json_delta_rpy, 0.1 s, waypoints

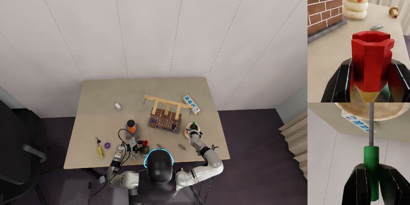R 378 -251 172, 87 -16 -46, 10 98 -15, 16. L 252 79 91, 29 -94 -18, -94 -32 14, 34. Camera -128 33 1189, 56 0 -83, 4 -100 3

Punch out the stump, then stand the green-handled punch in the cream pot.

{"right": {"position": {"x": 3.8, "y": -3.5, "z": -22.7}, "rotation": {"roll": 0.7, "pitch": -0.8, "yaw": 0.3}, "grip": 0.00}, "left": {"position": {"x": 0.1, "y": 0.1, "z": -0.2}, "rotation": {"roll": 0.1, "pitch": 0.1, "yaw": 0.1}, "grip": 0.00}}
